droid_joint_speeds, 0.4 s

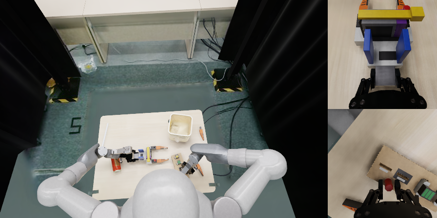R joints 89 51 -125 -119 10 16 51, 233 -142 54, -18 19 -97, 72 69 0, 22. L joints -72 59 120 -81 -49 -20 -43, 355 188 27, 1 -77 -64, -100 -2 0, 36. Camera 48 -8 1299, 46 -1 -89, -6 -100 -2

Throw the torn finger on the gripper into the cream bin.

[0.16, -0.01, 0.14, -0.07, 0.18, 0.09, 0.17, 0.68, 0.00, 0.03, 0.01, 0.05, -0.01, -0.05, -0.06, 1.00]
